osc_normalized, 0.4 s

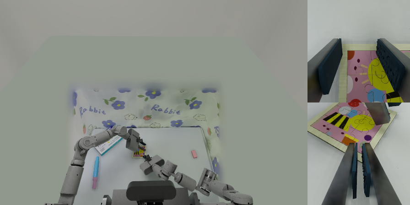R 441 35 18, 67 39 -63, 50 -87 0, 5. L 525 40 25, -3 -62 -79, -100 5 0, 38. Camera -101 11 1239, 68 -4 -74, -3 -100 2

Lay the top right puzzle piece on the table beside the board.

[0.000, 0.000, 0.000, 0.000, 0.000, 0.000, 0.92, -0.002, -0.003, -0.015, 0.000, 0.000, 0.000, 0.21]
